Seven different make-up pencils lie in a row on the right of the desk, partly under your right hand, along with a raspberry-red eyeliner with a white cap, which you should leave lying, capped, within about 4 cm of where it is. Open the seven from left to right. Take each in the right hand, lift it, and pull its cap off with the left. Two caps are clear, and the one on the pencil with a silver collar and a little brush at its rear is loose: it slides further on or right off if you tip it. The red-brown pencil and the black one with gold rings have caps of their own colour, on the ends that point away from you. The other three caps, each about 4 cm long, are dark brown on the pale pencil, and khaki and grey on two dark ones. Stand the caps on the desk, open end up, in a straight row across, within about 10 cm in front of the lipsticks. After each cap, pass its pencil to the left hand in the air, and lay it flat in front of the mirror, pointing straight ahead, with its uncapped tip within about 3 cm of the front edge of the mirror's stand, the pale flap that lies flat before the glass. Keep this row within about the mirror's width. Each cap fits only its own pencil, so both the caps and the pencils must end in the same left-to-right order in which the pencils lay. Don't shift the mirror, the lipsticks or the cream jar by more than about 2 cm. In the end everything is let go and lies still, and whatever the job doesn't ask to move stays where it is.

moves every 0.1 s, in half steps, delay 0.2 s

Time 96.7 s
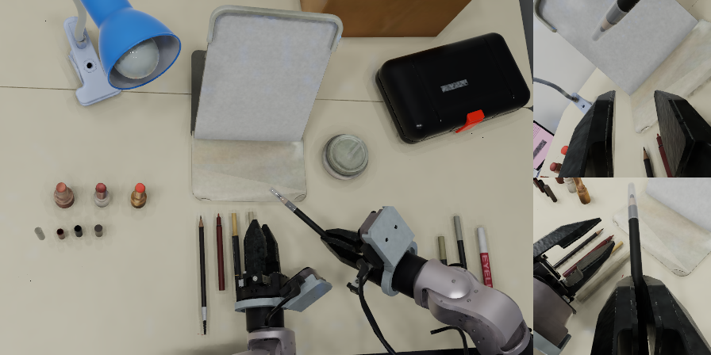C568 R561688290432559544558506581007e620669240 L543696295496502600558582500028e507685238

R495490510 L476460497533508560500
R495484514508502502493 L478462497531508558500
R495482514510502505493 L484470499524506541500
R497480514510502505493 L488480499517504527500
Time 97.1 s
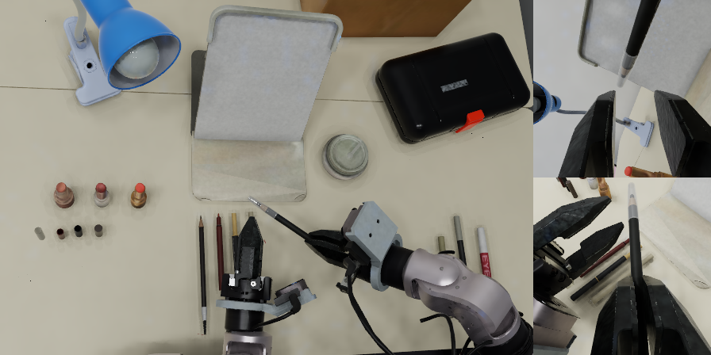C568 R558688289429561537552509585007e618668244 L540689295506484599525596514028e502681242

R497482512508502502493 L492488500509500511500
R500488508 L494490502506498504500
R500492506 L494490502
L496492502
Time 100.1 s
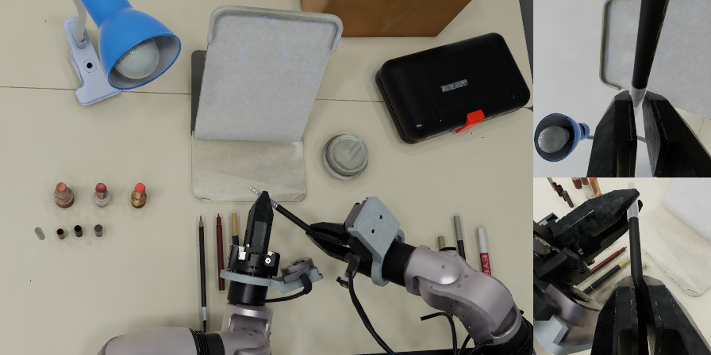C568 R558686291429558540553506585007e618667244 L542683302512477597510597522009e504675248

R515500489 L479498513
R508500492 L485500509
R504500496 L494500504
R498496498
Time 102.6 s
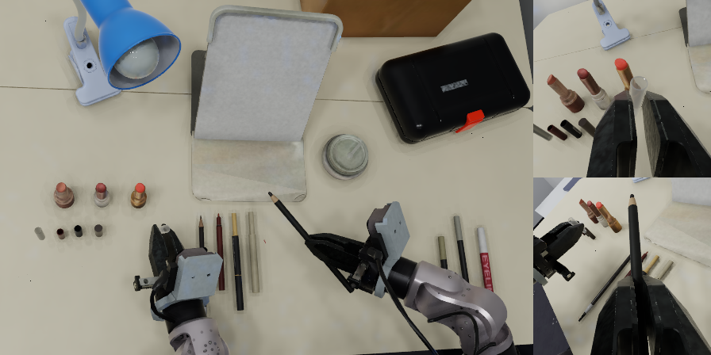C568 R558690289417537542556549567007e617678234 L508697292472529592594527520009e495687218

R490512505469522548493 L466538502494492468492
R488514503467522548493 L484544501497496484492
R488514503467522550493 L500542502
R490514503469520550493 L502542500
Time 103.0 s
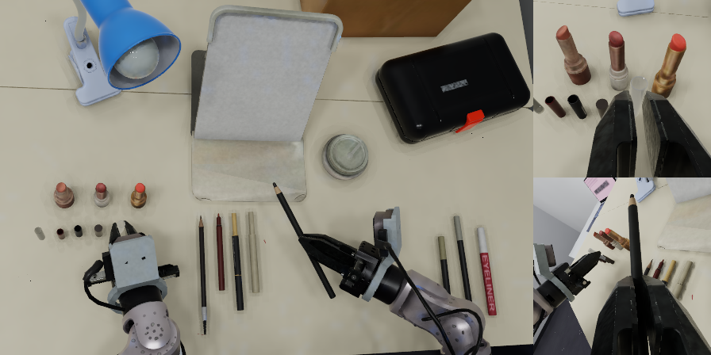C568 R556692290415522548548572551007e612683229 L498703294474541587596503528009e493686214

R490516503469520548493 L504534496
R488514499469518548493 L504524496
R486510497478512537493 L506516496
R490508497485508523493 L506516494
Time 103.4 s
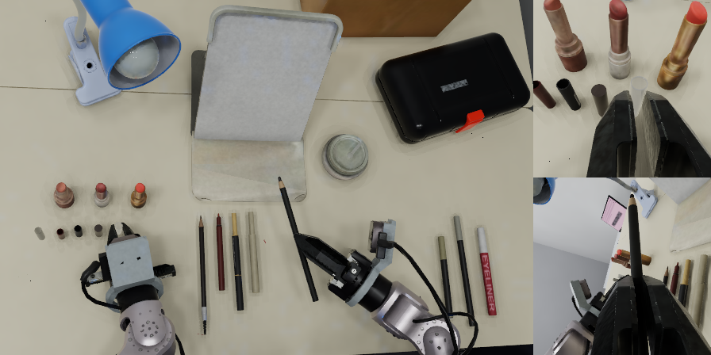C568 R555694292419505559526593527007e605689224 L498710295474542587596501529009e495687214

R490504495493502512493 L506510494
R488502493496498508493 L506508494
R488502491 L506504494498502498514
R488500491 L506504494498502500509
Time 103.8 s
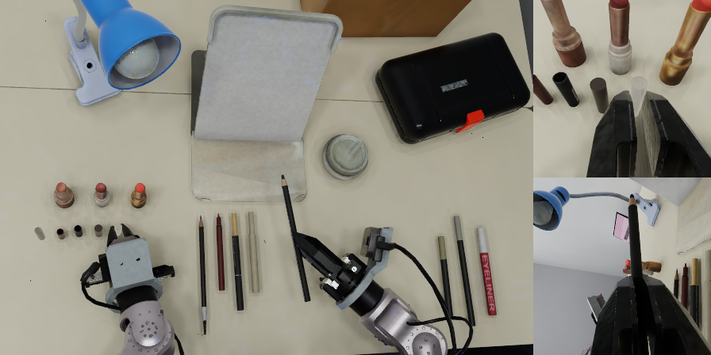C568 R555695293423500564515597518007e602690221 L498712295474542587596501529009e495687214

R486498491 L506504494498502498506
R486498491 L506504496
R488500491 L506502496
R490500493 L506500498
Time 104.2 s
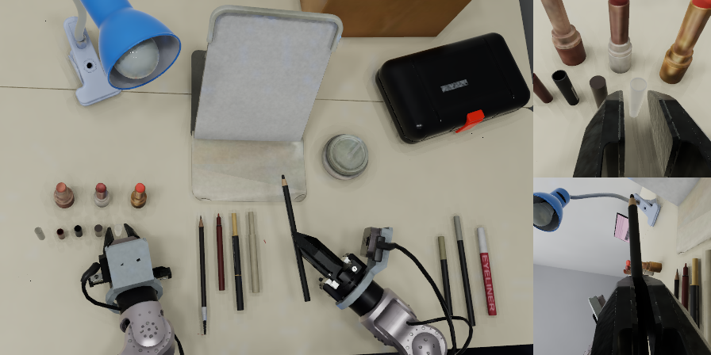C568 R555696293423500564514597518007e602690221 L498712294474542587596501529018e495687213

R494500496 L504500498
hold
hold
hold
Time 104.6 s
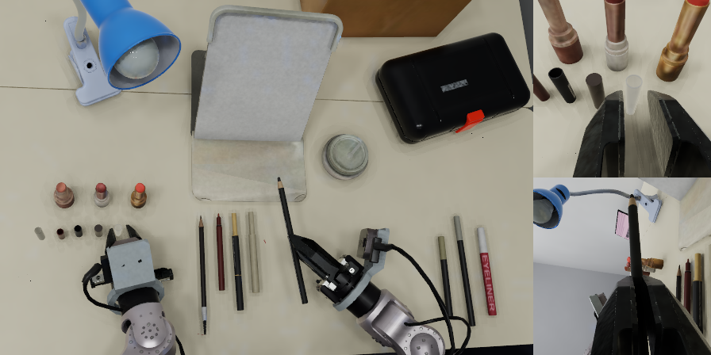C568 R554696292422499563513598517007e602690221 L498712294475543587596500528018e495687213

hold
L503496490
L505490482
L522472465502502494500
L539454452503504488500
L573444474506508466500
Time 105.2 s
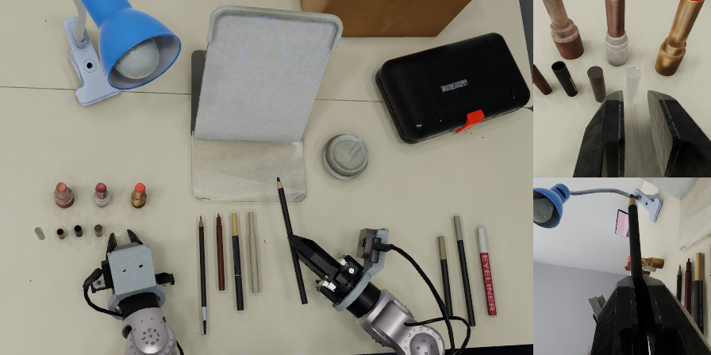C568 R553696292422499563513598518007e601690221 L499712292475543587596500528018e495687212

L600440505509512448500
L617448530507516434506
L620454536506518430506
L624458539506518428500
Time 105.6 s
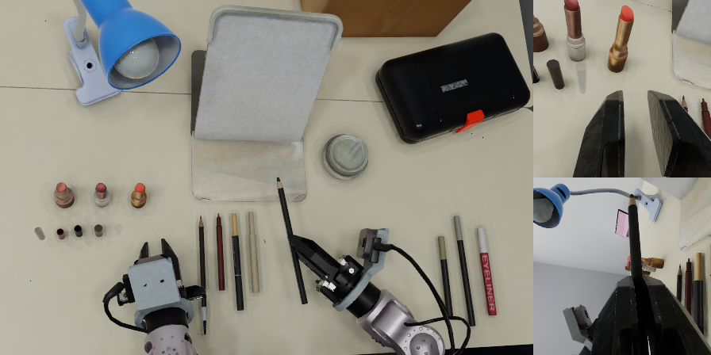C568 R553696292422499563513598518007e601690221 L513702289490544589595478522019e498688210

L622464538504516428500
L614466538504516432500
L608468536503516438500
L573480522502512458500
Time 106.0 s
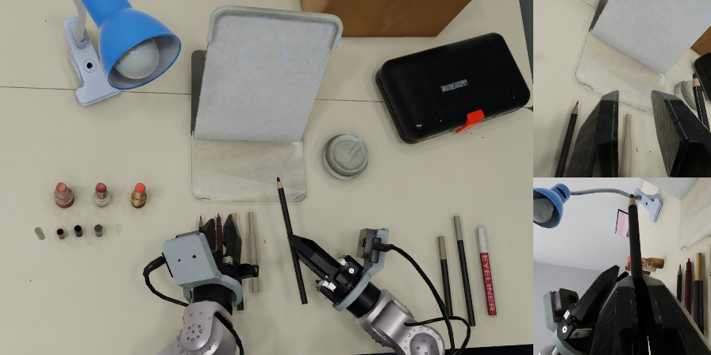C568 R553696292422499563513598518007e601690221 L534694296516538591578439511023e508691218

L546490510501508476500
L524496503501504490500
L516496501500504494500
L512496501
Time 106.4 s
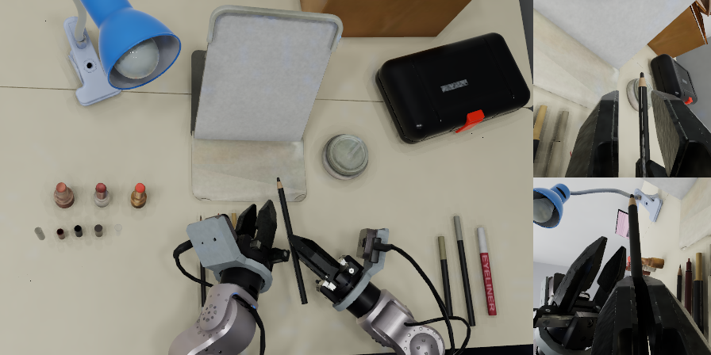C568 R553696292422499563513598518007e601690221 L544691300529532590563423507023e514692221

L512496501
L514496499
L512496499
L510496499
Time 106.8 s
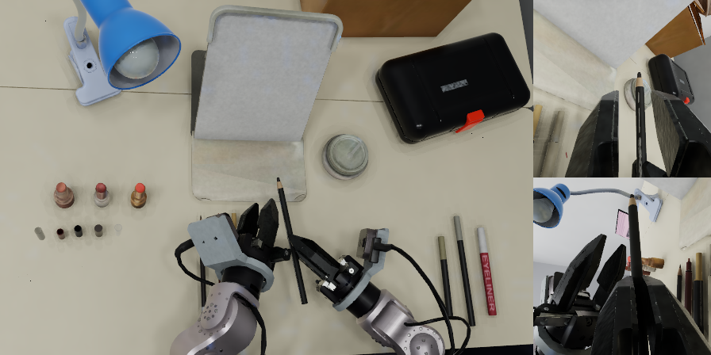C568 R553696292422499563513598518007e601690221 L545691300529531590562422507023e514692222

L506498500
hold
hold
hold
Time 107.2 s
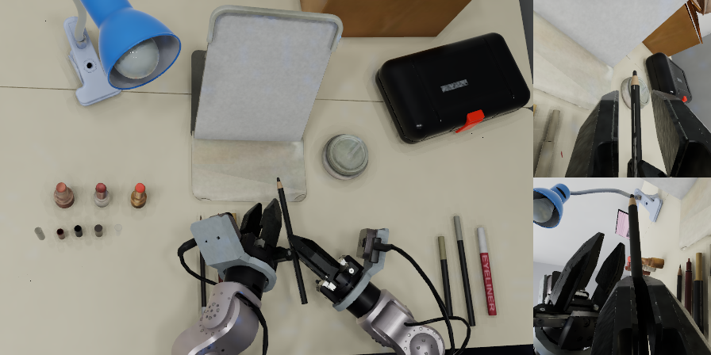C568 R553696292422499563513598518007e601690221 L546690300530531590562422506023e514692222

hold
L506502502
L512504505
L522514509
L529522514
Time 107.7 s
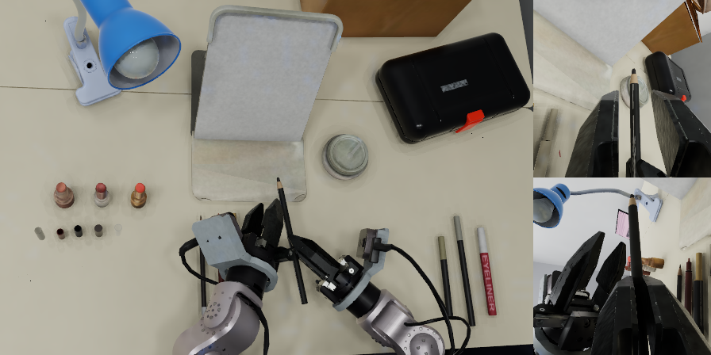C568 R553696292422499563513598518007e601690221 L547690300531531590561421506023e515692222

L523522511
L516518507
L506510504502498504477
L504504502502498502477
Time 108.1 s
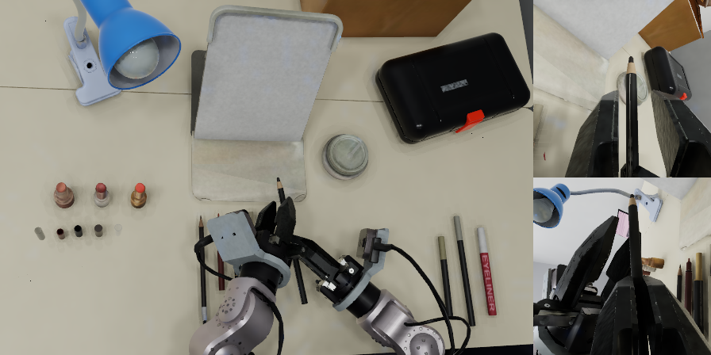C568 R553696292422499563513598518007e601690221 L551693302532531590561421506023e518692223

L500500502502498502490
L500500500500500502494
L498500500500500502494
L498500500500500502494
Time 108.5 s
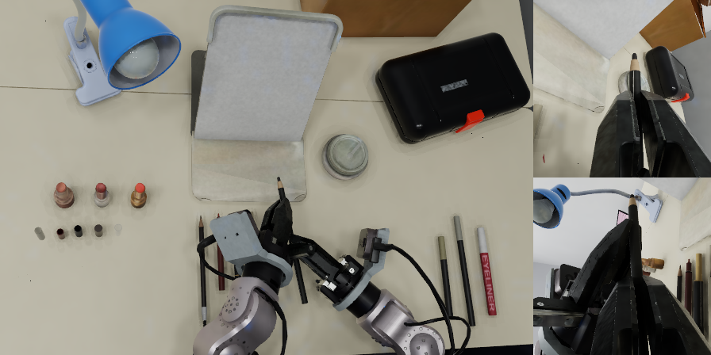C568 R553695292422499563513598518007e601690221 L552694302531530590561421506007e519692223

R500500500500500500514
R500500500500500500509
R500500500500500500506
hold
hold
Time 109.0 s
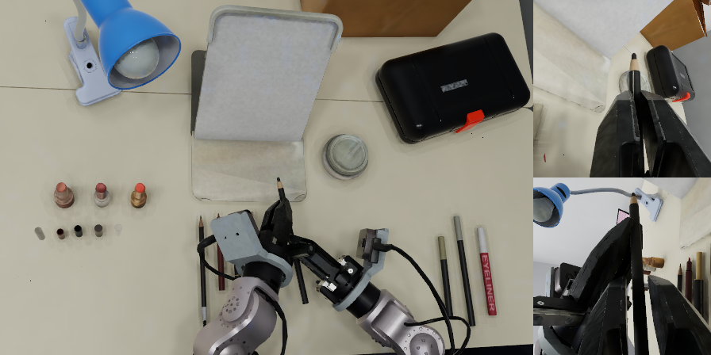C568 R553696291422499562513598518016e601690221 L552694302531531590562421506007e519692223

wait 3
R518498503500502498500
R536496506
R574498500501506478500
R603504491502508460500
R621510478505512438500 L500502500500500502494
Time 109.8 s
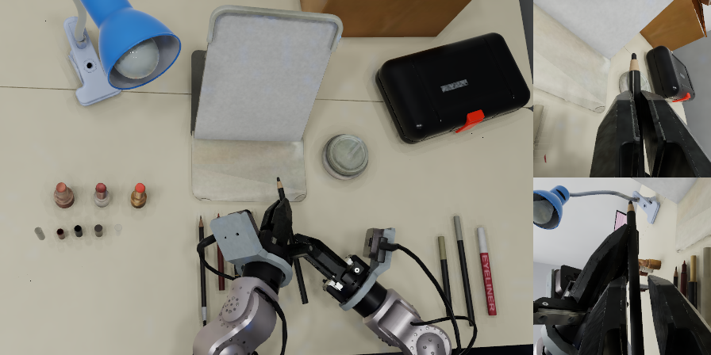C568 R556696292422500563515597518016e603690221 L552694302531531590562422506007e518692223

R624510472508514426500e557464451 L502504498498500506494
R630512469508518416508e549460443 L502522492491504526494
R634516469509518412508 L503536484484508543494
R640516469509520410505 L503550478479512561494
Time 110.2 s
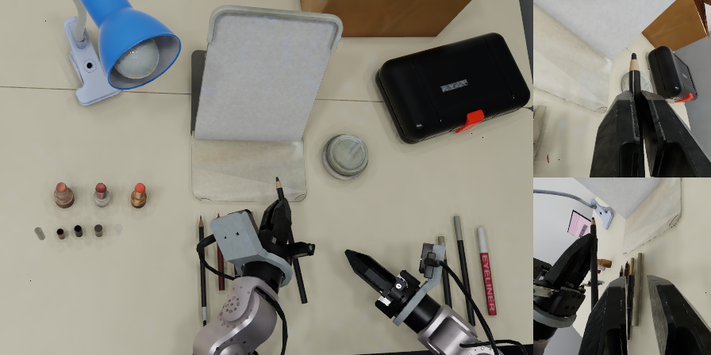C568 R575699288430524567546587517016e614684215 L551694303530531590563422506007e518692223

R640514471511520410500 L501558474474512571494
R644512474513520411500 L501564472472514573494
R646510474513518409500 L499568472470512573494
R627506479512516423500 L499560478477510555494
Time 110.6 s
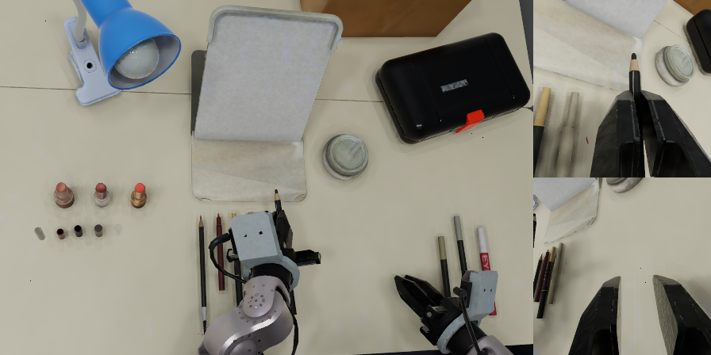C568 R597704280456552573584553513023e621676204 L552700300522549584584447509007e517691228

R607502484509512434500 L499552484486506537494
R568496494508508458500 L497548490493502518494
R540494498505506476500 L498542496496500508494
R522494501503504490500 L500530500
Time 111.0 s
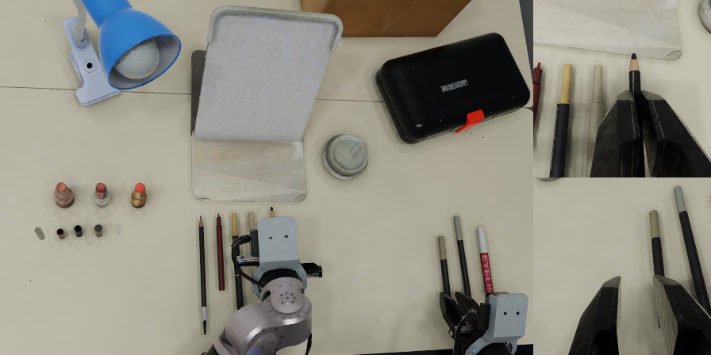C568 R618707275490561578600508506023e622671196 L552711296507565576598481507007e519689232

R516498499500504494500 L498522500
R516498499500504494500 L498512500
R516498499500504494500 L498508500
R514498499 L498506500500498498514
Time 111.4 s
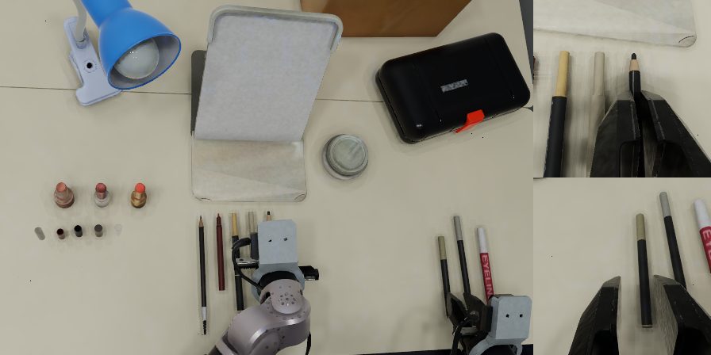C568 R620706275494560579600503506023e622670195 L552715296505566575598484507007e519689231

R510498499 L498504500500498498510
R506498500 L498504498500500500507
hold
hold
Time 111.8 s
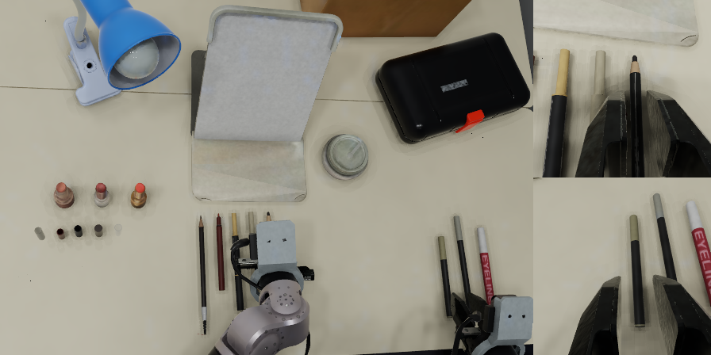C568 R622706275496560580600501504023e622670195 L552716296505566575598483508017e519689231

hold
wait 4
R500508502 L504490502504502500500
R500516504 L508480504508504500500
R498536508 L516458507520508499500
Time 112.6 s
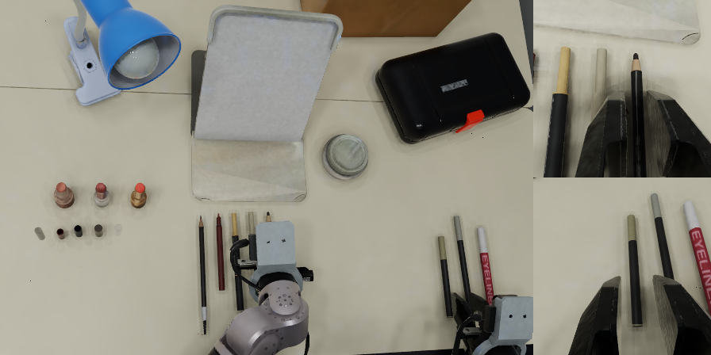C568 R622706275497560580600500504023e622670195 L552716295505566575598483507017e519689231

R496550508 L522440509530512502500
R496554506 L520446509528510499500
R496550502 L514464505518506499500
R494534500 L506482504508502498500
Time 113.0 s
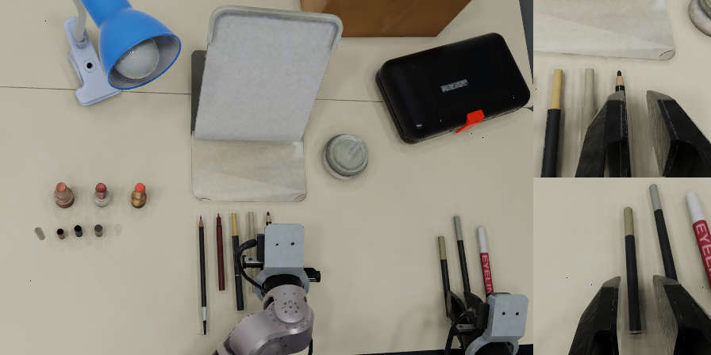C568 R623712277498560580600500503023e621673197 L554710296509557582599484501017e518690231

R494524500 L504492502
R492512502500496500476 L502496502
R492506502500498502476 L500496502
R492506500498498502489 L500496502
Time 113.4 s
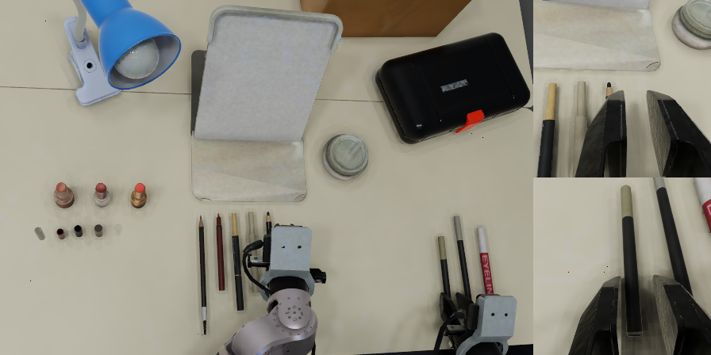C568 R623717277498560580600500503017e620675198 L555707297511553584599483498017e518690231

R494504500498498502492 L500496502
R492504500498498502492 L500496502
R494504498498498502492 L500496502
R494504498
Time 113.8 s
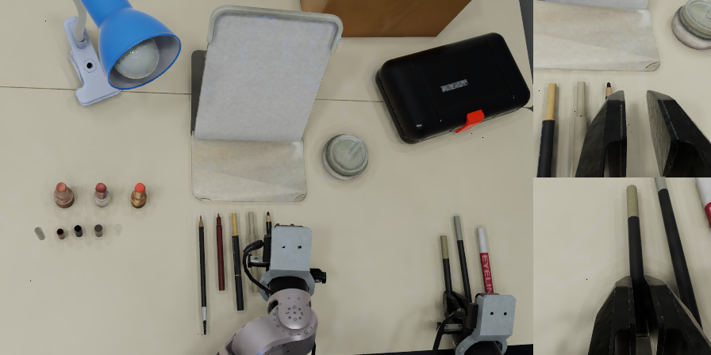C568 R623717277497560580600500503009e620675198 L555707297511553584599483498017e518690231

R494504498
R494504498
R496504498
R496504498
R498504498
R498502498
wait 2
R500492498 L500500500504500506500
R500482498 L500500500505502510500
R486456503500494500492 L500500500515504529500
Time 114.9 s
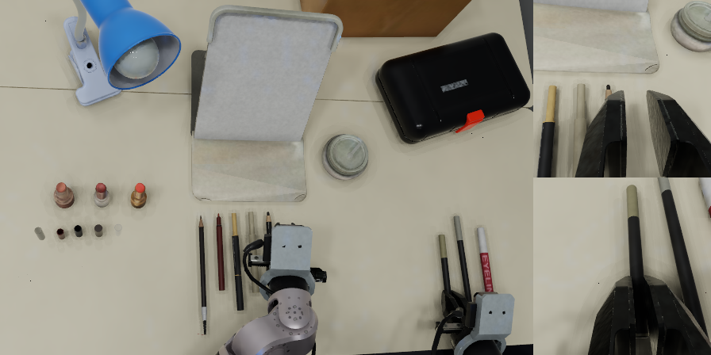C568 R622717277497560580600500504009e620675198 L555706297511552585599483498017e518689231

R476432509502490500492 L498502500520506545500
R439420525508474500491 L492496500527508559512
R408422535510462503492 L484490497529510564512
R386434536508452504491 L478482495531510566507
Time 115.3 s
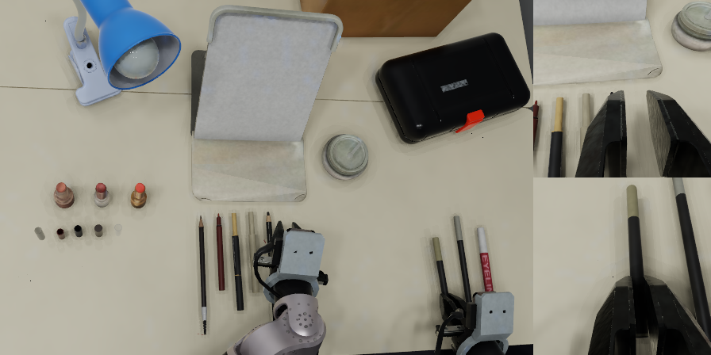C568 R619714276493564577600501509009e622673198 L556706297506547588600496495017e518689232

R376440534506448504491 L472476495531510566500
R372446529504448504491 L472470495531510566500
R372448529502448504492 L472466493531510564500
R374452527502448504492 L470466492531510564500
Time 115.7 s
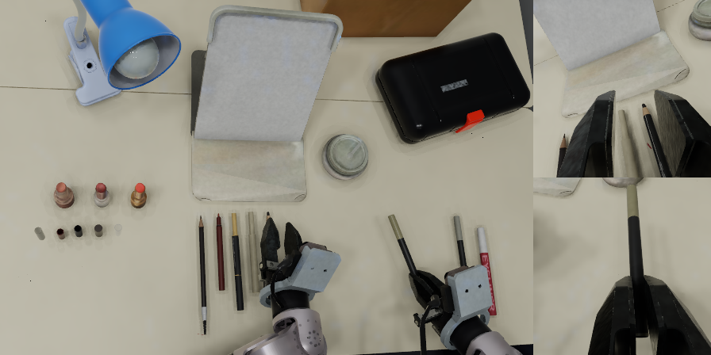C568 R599701283468561572592502539009e626671209 L551702297496529596591540492028e515688235

R377458524498448504491 L470468492531510566500
R381460524498450504491 L472466495533510564500
R381462522496450504492 L470466494533508564500
R399468521498458504491 L470466494533508564500
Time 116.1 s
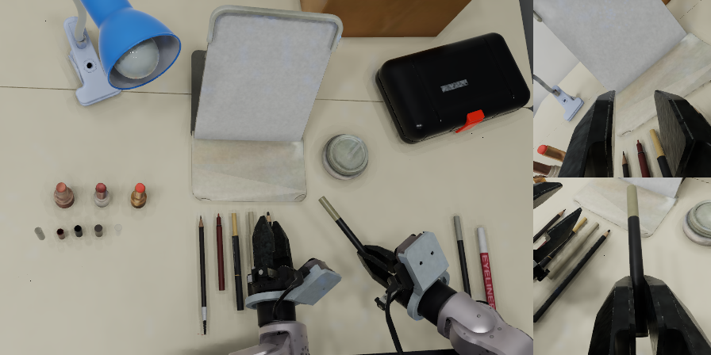C568 R575692288444559558574503568009e625670227 L546696296496509600569572496028e510686238

R421476518498468502491 L472466493533508564500
R459486516500484502491 L472466493533508564500
R483486515504494502491 L472466495533508562500
R497486514506500502492 L478472495525506549500
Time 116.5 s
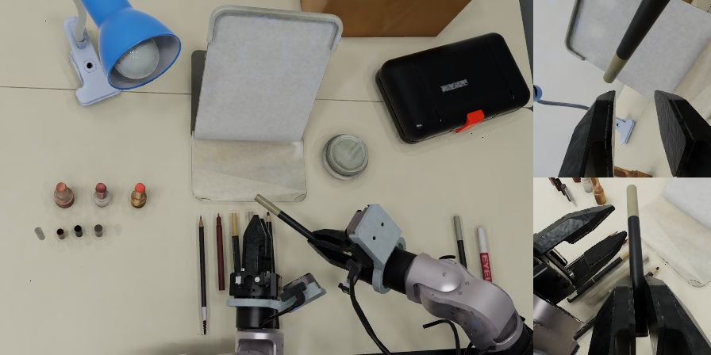C568 R559687290430559541554507584009e619668242 L542691296501492600542591507028e505683241

R497480516508502504491 L482480497518504535500
R497476518510502505491 L490488497511500519500
R497476518510502505491 L492492502508498508500
R499480514508502502491 L494494502506498504500
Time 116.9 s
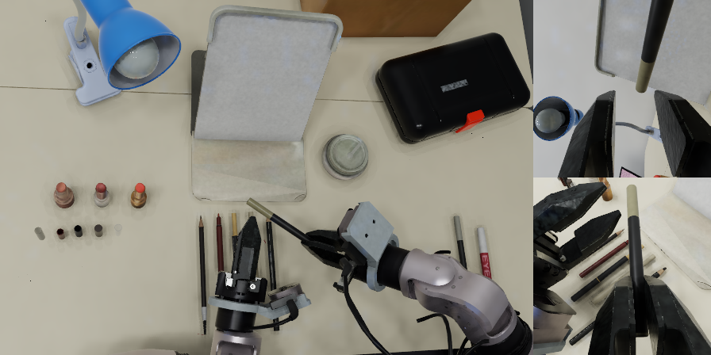C568 R557688289429561536551509585009e618668244 L539686294512479597513597520028e500679243

R500488508 L494494504
R502492506 L494494504
R500496504 L492494506
L494496504
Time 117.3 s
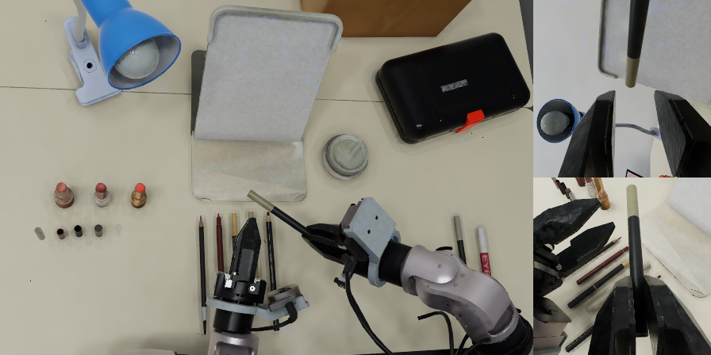C568 R556686291429559539552506585009e618667245 L539686294513478597511597520028e500678243

L496496504
L498498502
hold
hold
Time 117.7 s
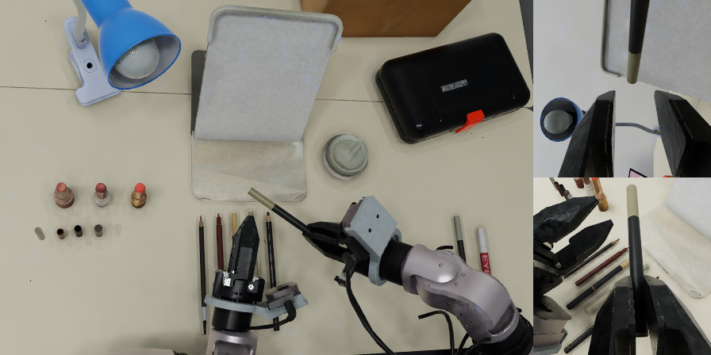C568 R556686292429558539552506585009e617667245 L538686294512477596510597522028e500678244

L502498504
L505498510
L515494527
L522492539
L520494537
L511500529
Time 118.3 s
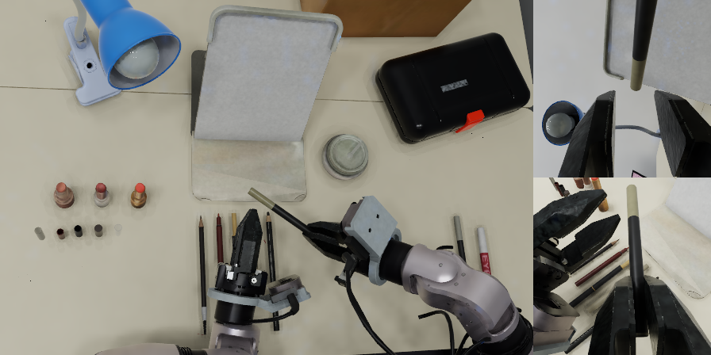C568 R556686292429558539552506585009e617667245 L539684297512475596509597524028e501677245

L503504516494498500472
L504504508496500498472
L502504504496500500486
L502502502498500500492
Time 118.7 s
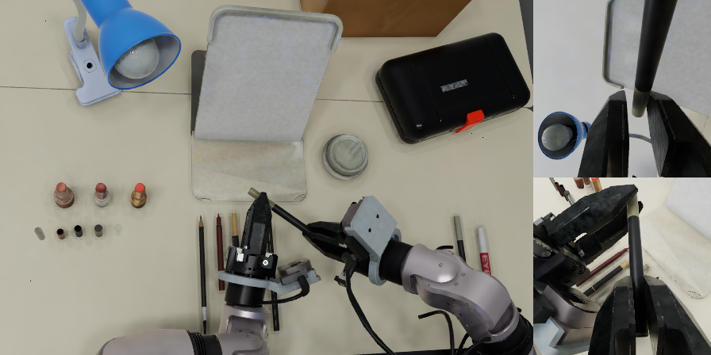C568 R556686292429558539552506585009e617667245 L542683302512476596509597523012e504676248

L502500502498500500492
L500500502500500500492
R502500496 L498500504
R504500496 L496500504
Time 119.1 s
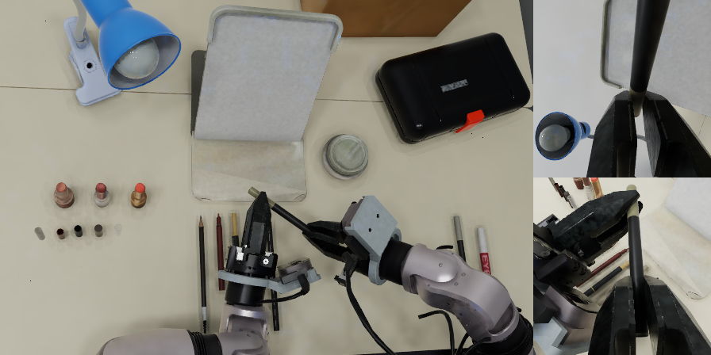C568 R556686292429558540552506585009e617667245 L542683302512476596509597523009e504676248

R511502491 L483500511
R519502487 L471500518
R521502485 L465500522
R523506481 L455502524498494504492
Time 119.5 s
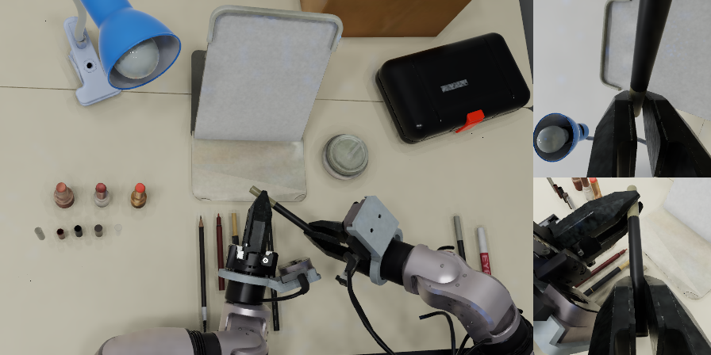C568 R557685292429557540553505585009e618667245 L542683302513476596511597523009e503676248

R513504487 L473498515
R508502492 L492498506
R500496496
R500496498
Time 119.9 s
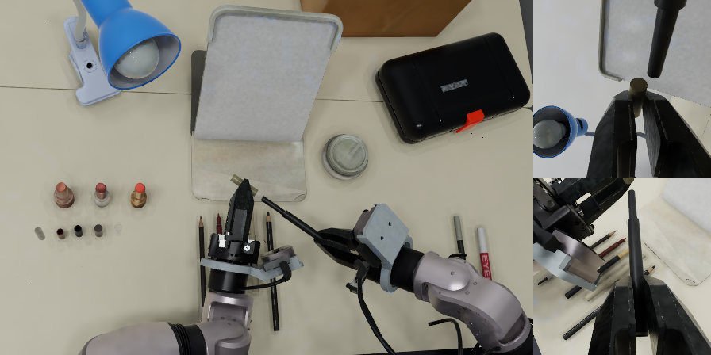C568 R560686290430559540553505585009e620667242 L536683306512476596510597522009e499673248

L496500502
L496500502
hold
hold
hold
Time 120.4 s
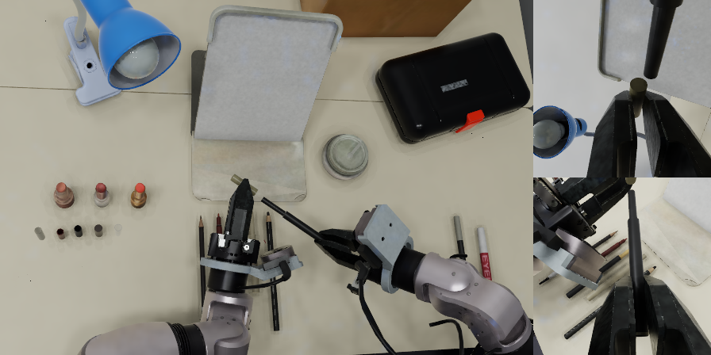C568 R560686289429558540552505585009e621667241 L536683306512477596510597522009e499673248

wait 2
L497500490
L495500480
L485500447498498494492
L478500421497496486492
L478496425492488464492
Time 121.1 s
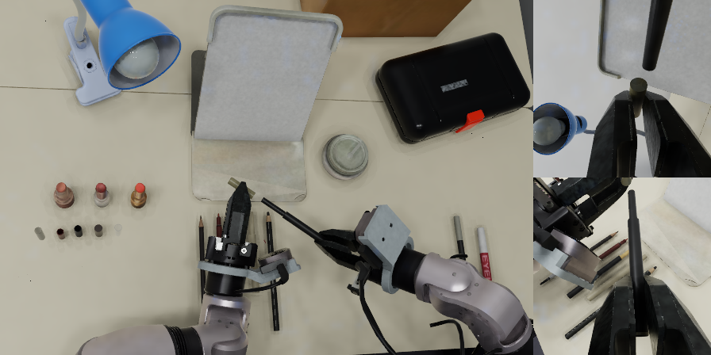C568 R560686289429558540552506585009e621666241 L535683304512477597511597521009e498674247

L487492443487484443492
L489492471484480429492
L491492489484478425492
R498502500496504508492 L478506501484478423492
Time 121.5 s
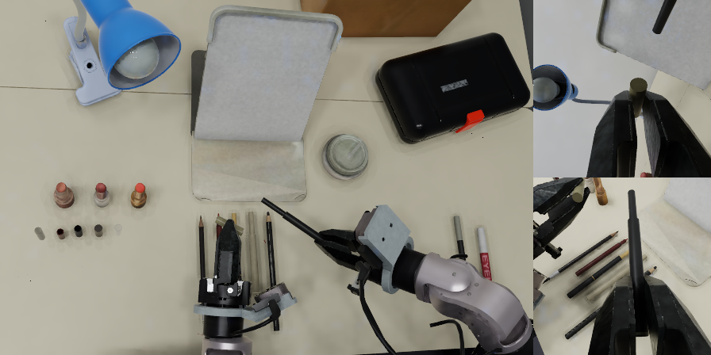C568 R560686289429558540552506585009e621667241 L531684292500483599532594516009e496680238

R496504502491508516492 L464520502482478423492e513530449
R494508504482514529492 L446536505480478423492e497524442
R492510506476520541491 L440536507482478421492
R490512507472522547491 L433538511484478423492
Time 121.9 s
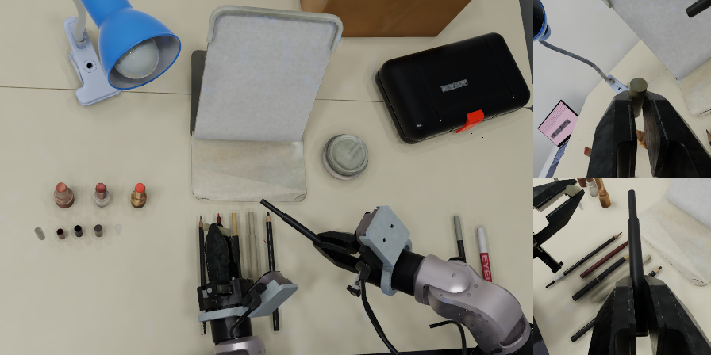C568 R560687289427556539554512584009e620669240 L526688291481500598568572513009e498685231

R490510507471522549491 L438546507482478421492
R491508510471524549491 L436546507482478421492
R492510508469524550492 L436548507482478421492
R492510508469524550492 L448542505485484435492
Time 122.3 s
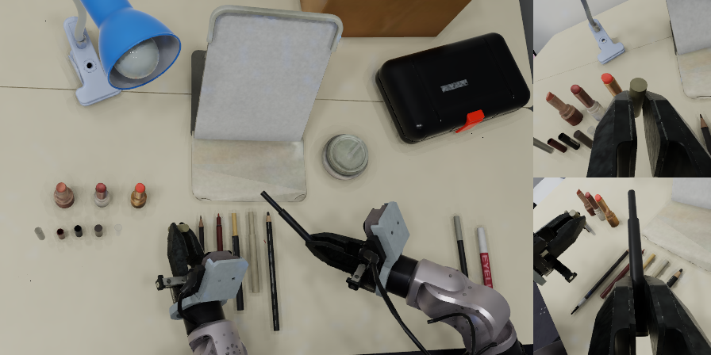C568 R558689289419543540557537574009e618675236 L516694293473519594589542517009e497687222

R490512505469522548491 L460538504487486447492
R490512505469522548491 L480540503492494470492
R488512505469522548491 L494546500495498484492
R488514503467522550492 L504548498498500494492
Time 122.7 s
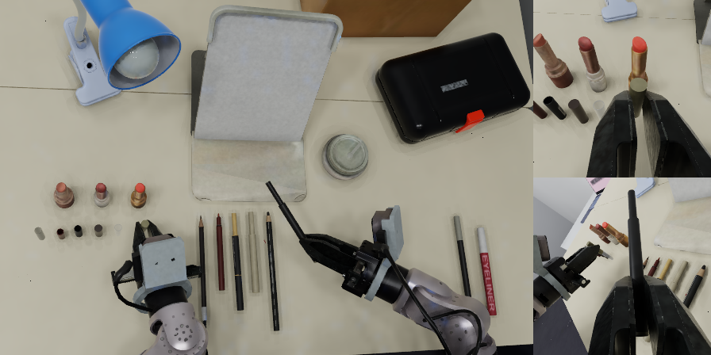C568 R556692290415524547549569553009e613683229 L505702294473540588596505527009e496687217

R488514503467520550491 L506544498
R488514501469520548491 L508534498
R488514501470518546491 L508526496
R488510497478512537492 L508520494
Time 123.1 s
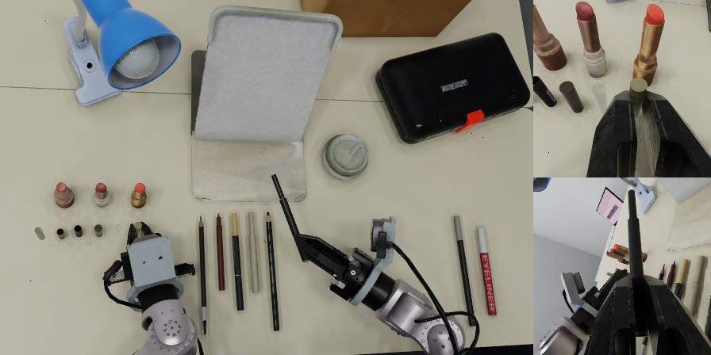C568 R555694291418509556532589532009e607688225 L504709295474542587596500529009e497688216

R490508497485508525491 L508518494
R490502495493502514491 L508514492
R490500493496498506491 L510510493
R488500493 L510506493498504500514
